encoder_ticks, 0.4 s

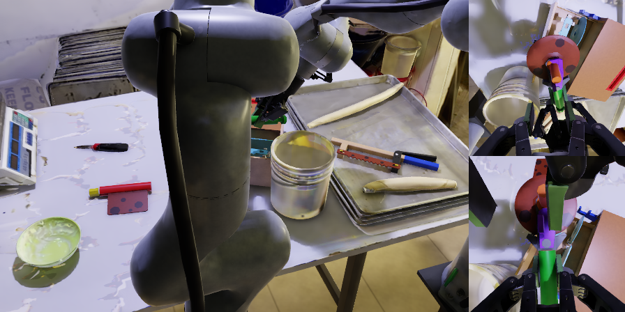R joints 29 14 -4 -120 54 137 -106, 530 47 198, 0 60 -80, 100 2 1, 25. L joints 3 -3 -22 -123 -14 125 -93, 510 91 285, 3 -19 -98, 99 -11 5, 48. Camera -482 407 966, 74 -22 -64, -29 -96 -1
2375,2210,2003,687,2666,3606,847,25,2085,2018,1798,645,1887,3476,985,48

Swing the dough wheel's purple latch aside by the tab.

2375,2222,2004,689,2685,3623,820,0,2081,2092,1793,663,1936,3530,867,48
